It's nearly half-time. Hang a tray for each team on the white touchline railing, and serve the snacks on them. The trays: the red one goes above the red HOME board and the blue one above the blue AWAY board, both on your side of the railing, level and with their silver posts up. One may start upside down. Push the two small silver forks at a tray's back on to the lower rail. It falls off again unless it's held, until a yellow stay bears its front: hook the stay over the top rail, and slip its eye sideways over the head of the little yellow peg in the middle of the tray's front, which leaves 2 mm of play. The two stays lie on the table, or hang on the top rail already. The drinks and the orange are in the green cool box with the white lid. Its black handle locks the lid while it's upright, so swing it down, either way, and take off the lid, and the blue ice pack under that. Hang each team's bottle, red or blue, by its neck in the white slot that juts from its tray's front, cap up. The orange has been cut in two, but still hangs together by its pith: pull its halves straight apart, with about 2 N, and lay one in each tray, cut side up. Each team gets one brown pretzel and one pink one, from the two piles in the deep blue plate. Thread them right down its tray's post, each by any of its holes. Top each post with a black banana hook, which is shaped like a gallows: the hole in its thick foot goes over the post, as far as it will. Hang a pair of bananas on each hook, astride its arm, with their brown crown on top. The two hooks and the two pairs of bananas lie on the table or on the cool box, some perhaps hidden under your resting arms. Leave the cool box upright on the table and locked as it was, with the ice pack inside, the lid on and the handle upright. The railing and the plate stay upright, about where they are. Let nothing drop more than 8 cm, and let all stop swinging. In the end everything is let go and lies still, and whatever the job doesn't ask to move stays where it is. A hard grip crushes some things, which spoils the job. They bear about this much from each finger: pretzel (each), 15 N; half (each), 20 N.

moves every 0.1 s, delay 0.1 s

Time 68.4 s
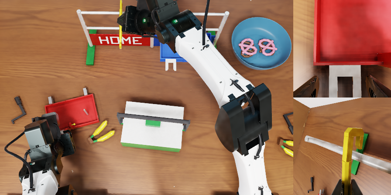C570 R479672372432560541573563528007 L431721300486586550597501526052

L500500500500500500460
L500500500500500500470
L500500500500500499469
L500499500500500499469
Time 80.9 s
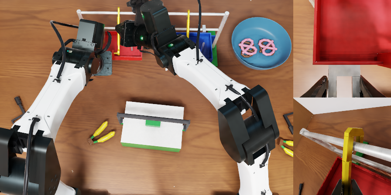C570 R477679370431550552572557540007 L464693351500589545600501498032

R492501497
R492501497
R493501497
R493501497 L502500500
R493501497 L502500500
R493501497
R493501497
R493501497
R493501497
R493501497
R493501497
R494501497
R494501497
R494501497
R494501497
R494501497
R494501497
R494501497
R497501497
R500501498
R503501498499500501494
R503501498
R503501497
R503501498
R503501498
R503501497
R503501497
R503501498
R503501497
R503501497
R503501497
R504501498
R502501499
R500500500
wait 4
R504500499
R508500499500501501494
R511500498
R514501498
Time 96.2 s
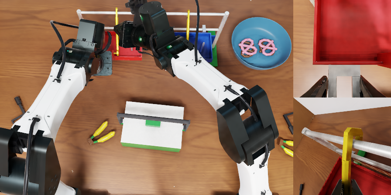C570 R476679370431549553571558540007 L464693351500590544600501499032

R501505492 L498500500
R501505492 L495500501
R501504493 L495500501
R501503495 L496500501
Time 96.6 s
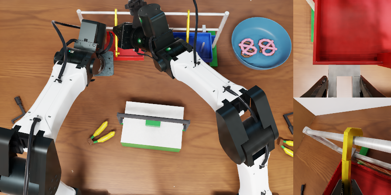C570 R475679369430548553571559540007 L465693351501590544600500499032

R501503495 L496500501
R501503496 L496500501
R501503497 L496500501
R501503497 L497500501
R501503496 L498500501
R501503496
R500502498499499500540 L498500500500500501520
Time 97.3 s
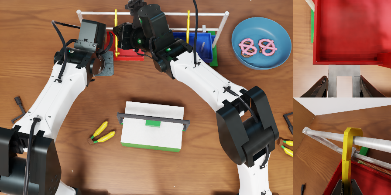C570 R475679369431548553571559539007 L465693351501590544600500498032

R499500499499499499540 L498500500500500501520
R501501502499500499539 L499485498502500500517
R509505510499503498516 L499473492503500500500
R508504511500503499508 L500473493504499500500
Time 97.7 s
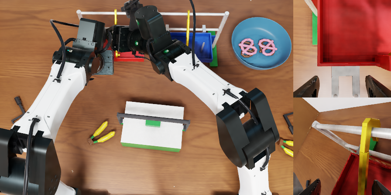C570 R473678366428548550569560541057 L465692351501589545600500498051

R520499506500504499500 L492471488505498498500
R532495502500505498500 L482474480504496496500
R534500503499506497500 L481479479503495496500
R538500504499506496500 L477485477506495492500
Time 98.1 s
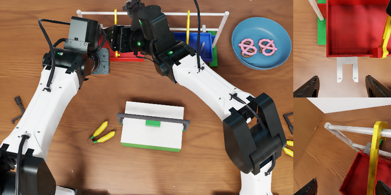C570 R474672362426545550566561543061 L463681349503586551600497498051

R545499506500506494500 L476499471505496489500
R540501511500507495500 L482509474501497492500
R541492511503506494500 L489507478502500493500
R543491508503506493500 L492507482504501493500
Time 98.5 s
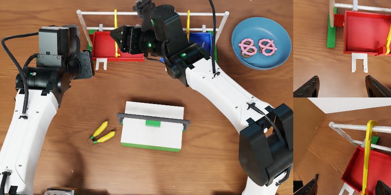C570 R481667359427546550567561543061 L455674344508579561599488502051

R549490506503506492500 L489507480505501492500
R543492510504507493500 L492508482503500493500
R545496509504506491500 L494508481504501493500
R549503506502506489500 L494509481505502493500
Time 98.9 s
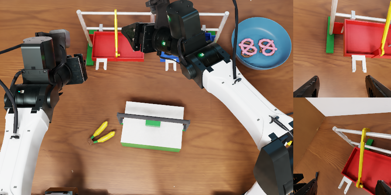C570 R490658355428546552569557544061 L452671342514570570598481499051

R555504505501507487500 L491508478507502493500
R544504510502506490500 L495511482503502495500
R545509514502506489500 L497512481503502495500
R551520517500507486500 L497512482505503495500
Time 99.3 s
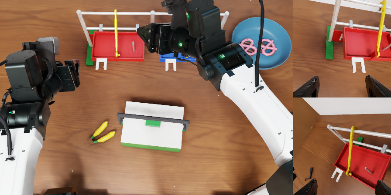C570 R500654352432550554573552544061 L449668339519560578597476495051

R559525519499509484500 L494511479507502495500
R549519518500508487500 L497513482504502496500
R549520519500507487500 L499514481504503496500
R553524521499507486500 L498515481506504497500
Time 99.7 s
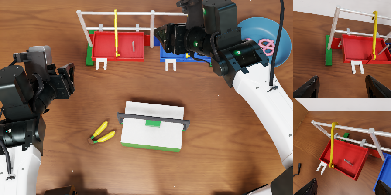C570 R511657353439557555579546541061 L446665335522548585596475490051

R560527524499508484500 L497514478507504497500
R549522522500507487500 L500515482504503497500
R548523522500507487500 L502517481504504497500
R552526523499507486500 L501517480505504498500
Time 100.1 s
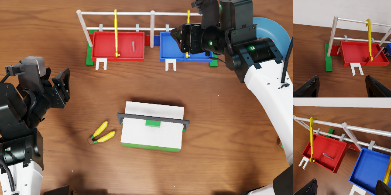C570 R522661355445562556584539539061 L444662331524536590596477484051

R560530525498508484500 L499518478507504499500
R551528523498508486500 L502518483504504499500
R550530524498507486500 L503521483503504499500
R554532524497507486500 L503520481505504500500
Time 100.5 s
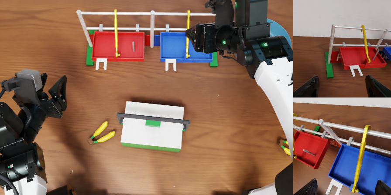C570 R532664357452566558588532536061 L443660325526524594596482478051

R562536525495508485500 L502522479507504501500
R552531522496507487500 L503522484503504499500
R551528521497506487500 L505522484503504500500
R555529519496506487500 L504525483504504501500
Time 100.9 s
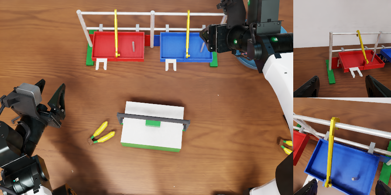C570 R543670360459571557591526533061 L443660320528512595596490473051

R563532520495507486500 L504525480506504503500
R554530518495507488500 L504525485502504500500
R553529516495506488500 L507520490499505499500
R556529515495506487500 L508515494499505499500
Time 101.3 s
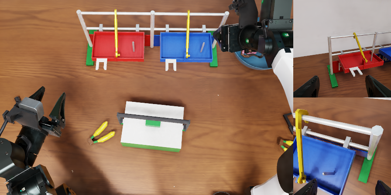C570 R554674362466575556593520530061 L444661316531504595595499469051

R564532515494506486500 L508511495500505500500
R555530513494506488500 L505514497498504498500
R555530511494505488500 L503518498496502497500
R558530510493505488500 L501520499495500496500
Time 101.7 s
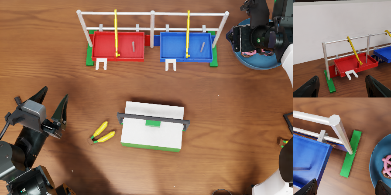C570 R564678364472579555595514528061 L446658314536500593593505464051

R565532511492505488500 L499521499494499496500
R556530509493505489500 L499521499494499495500
R555532508492503489500 L499521499494499495500
R557532507491502489500 L499517500495499496500
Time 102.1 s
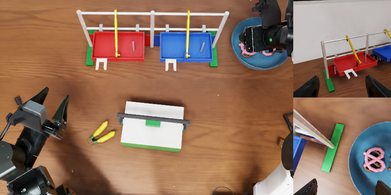C570 R575683365478583552596509526061 L447660314537501593593504463051

R565536509490503488500 L499509500497499497500
R557533506492503489500 L499505500
R554535508491502489500 L499503500
R554536510489501490500 L499502500
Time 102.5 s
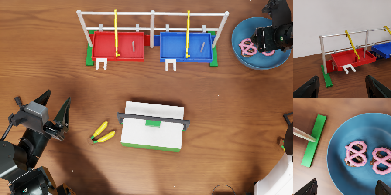C570 R587688367483587547596504526061 L447664314537503593593500463051

R557539513488501490500 L499500500
R553540509489501491500
R545539506491501492500
R538536504492501493500
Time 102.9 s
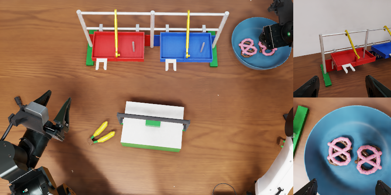C570 R595693370486590541596502528061 L447664314537503593593500463051

R535535503492502494500
R534535501492503494500
R534535499492503495500
R533533498493503495500
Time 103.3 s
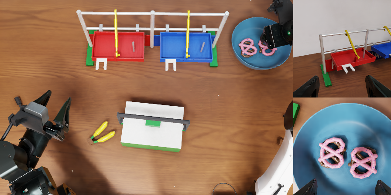C570 R597697373487591539595501530061 L447664314537503593593500463051

R533532498493504495500
R532532498493504495500
R532532499493504495500
R531530498493504496500
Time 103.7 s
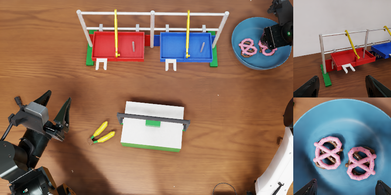C570 R598700373488592537595500530061 L447664314537503593593500463051

R530528496493504496500
R529525495494504496500
R529525495494504496500
R528525494494504496500
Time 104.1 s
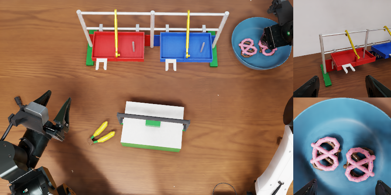C570 R599701374488592537595500530061 L447664314537503593593500463051

R528525495494504496500
R524523495494503497500
R514516496496501498500
R505507498
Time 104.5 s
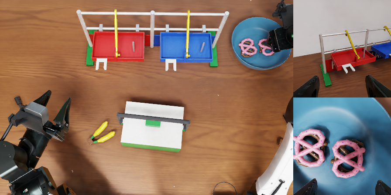C570 R605706373492594533596499527061 L447664314537503593593500463051

hold
hold
hold
R497509505
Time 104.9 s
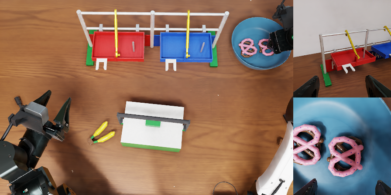C570 R606707372492594532596498528061 L447664314537503593593500463051

R495517509
R494522510
R494525506
R493521506
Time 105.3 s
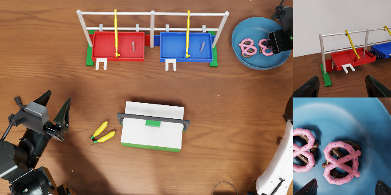C570 R607711375493594533596498528061 L447664314537503593593500463051

R492515506
R491514505
R492514504
R493514504
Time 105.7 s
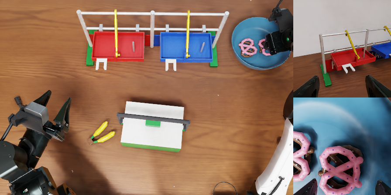C570 R607715376493594533596497528061 L447664314537503593593500463051

R493514504
R493513504
R492512504
R493509503
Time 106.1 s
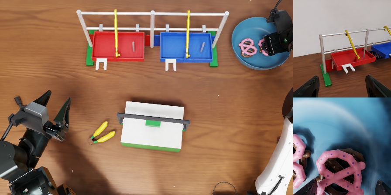C570 R607718377493594533596497528061 L447664314537503593593500463051

R493506503
R493505502
R494504502
R494505502
R494505502
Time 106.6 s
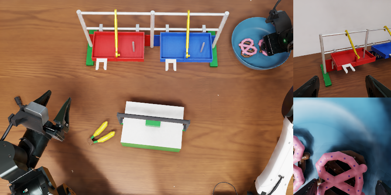C570 R606719377493594533596498528061 L447664314537503593593500463051

R494504501
R496502501
hold
hold
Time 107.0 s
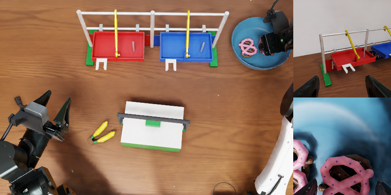C570 R605720378492594533596498528061 L447664314537503593593500463051

hold
hold
R501500499500499500495
R500501499500499500495
R500500499500499500495
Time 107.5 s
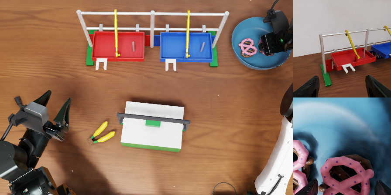C570 R605720378492594532596498527058 L447664314537503593593500463051

R501500499500500500495
R500501499500500500495
R501500499500500500495
R500501499
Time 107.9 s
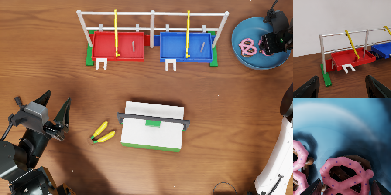C570 R605720378492594533596498527051 L447664314537503593593500463051

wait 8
R500482502502499499500
R500463506504499499500
R490450494502498499500
R482439487503496499500
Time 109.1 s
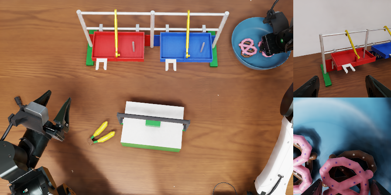C570 R604719376491595529596500527050 L447664314537503593593500463051

R473433478503495499500
R467431471504493499500
R468442470503493499500
R470453471502493499500
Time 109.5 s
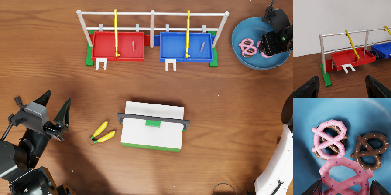C570 R596704367490596527595502531050 L447664314537503593593500463051

R473463474502494499500
R471466476502494499500
R468465477502493499500
R468464480503493499500
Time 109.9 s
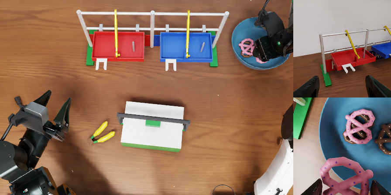C570 R587697358488596524593503537050 L447664314537503593593500463051

R466465483504493500500
R464467485503493500500
R464470486502494501500
R461471488503494502500
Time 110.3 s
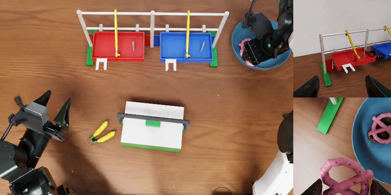C570 R576690353485597522589503545050 L447664314537503593593500463051

R460470490503495502500
R460469491503496503500
R458469493503496503500
R458465497505496504500
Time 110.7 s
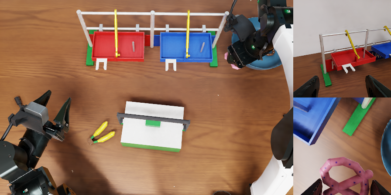C570 R563687349483597517585506552050 L447664314537503593593500463051

R458462500506496505500
R457463499506496505500
R456466498505497505500
R456469497504497505500
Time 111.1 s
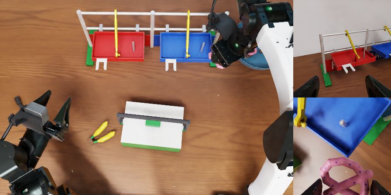C570 R548682347480597516581508558050 L447664314537503593593500463051

R455472497503497506500
R455475498503497506500
R456480498502497506500
R455485499501496505500
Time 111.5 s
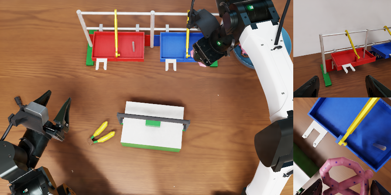C570 R536676346476596517578508562050 L447664314537503593593500463051

R454487501502496505500
R457488502503497505500
R457489505504497506500
R456489511507497506500
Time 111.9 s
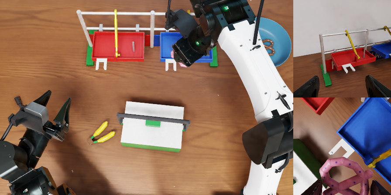C570 R523675345473595515573510567050 L447664314537503593593500463051

R458490513507497506500
R460492516509498506500
R461492522511498507500
R462491525512498507500
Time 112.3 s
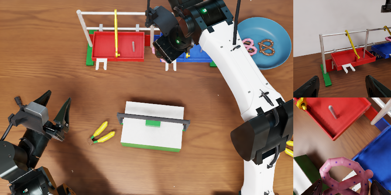C570 R508675351467591523569507572050 L447664314537503593593500463051

R462492525512498506500
R464492524512499506500
R469491521512499505500
R475490517510500504500
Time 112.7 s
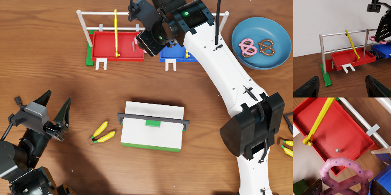C570 R498677358461587531567503575050 L447664314537503593593500463051

R484489512507501503500
R486491510506501503500
R487493510506501503500
R487495508506500503500
